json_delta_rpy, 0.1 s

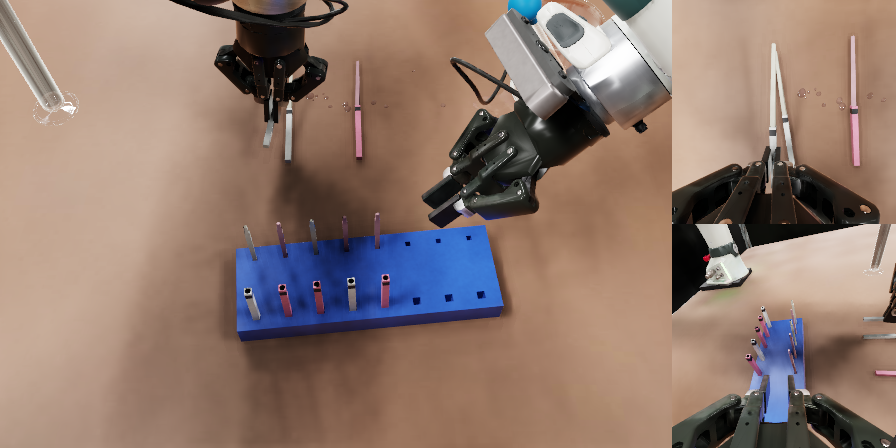R 394 -61 112, -29 73 -62, 96 20 -20, 22. L 572 134 49, -7 9 -99, -10 -99 -9, 6. Camera 6 0 706, 52 6 -85, 5 -100 -5

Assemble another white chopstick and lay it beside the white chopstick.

{"right": {"position": {"x": 1.1, "y": 3.7, "z": -5.6}, "rotation": {"roll": 2.5, "pitch": -1.0, "yaw": -0.9}, "grip": 0.25}, "left": {"position": {"x": 0.7, "y": 0.6, "z": -3.3}, "rotation": {"roll": -1.4, "pitch": 1.3, "yaw": 2.4}, "grip": 0.00}}
